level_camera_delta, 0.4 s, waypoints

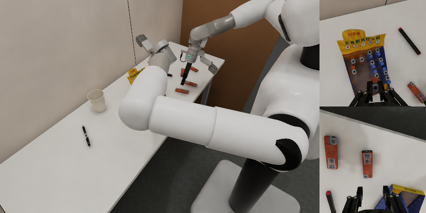R 128 657 796, -19 98 2, -29 -3 -96, 39. L -55 561 734, -27 79 56, 80 -14 58, 12. Camera 750, -1 74 67, 100 1 0

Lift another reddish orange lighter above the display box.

R503519506498502484501 L494510505498482512488
